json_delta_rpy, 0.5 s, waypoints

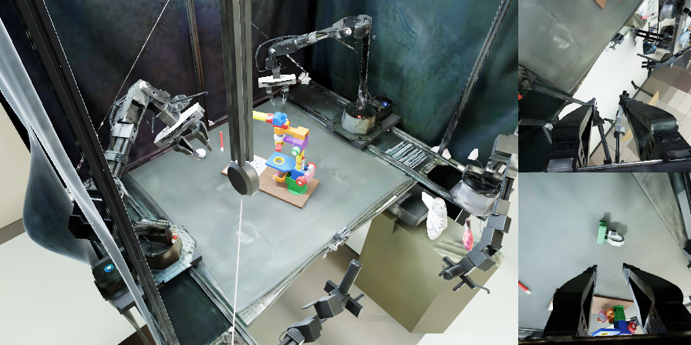R 267 -266 108, -20 4 -98, -65 -75 10, 33. L -29 288 357, -51 -40 -76, -42 -65 63, 32. Camera -682 661 1017, 54 -46 -71, -66 -75 0

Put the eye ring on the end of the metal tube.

{"right": {"position": {"x": 18.1, "y": -9.7, "z": -18.9}, "rotation": {"roll": 1.0, "pitch": 3.3, "yaw": -8.0}, "grip": 0.53}, "left": {"position": {"x": 3.2, "y": -3.8, "z": -5.7}, "rotation": {"roll": 1.4, "pitch": 1.5, "yaw": 0.3}, "grip": 0.54}}
